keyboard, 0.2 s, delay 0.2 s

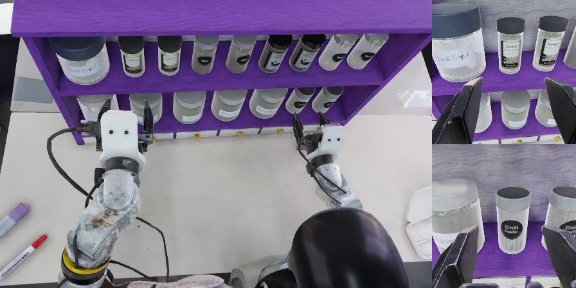R 312 720 397, -13 11 99, 99 0 13, 54. L -71 544 301, -4 14 99, 100 0 4, 53. Camera 859, 12 91 40, 99 -13 0

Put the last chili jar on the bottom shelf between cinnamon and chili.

-
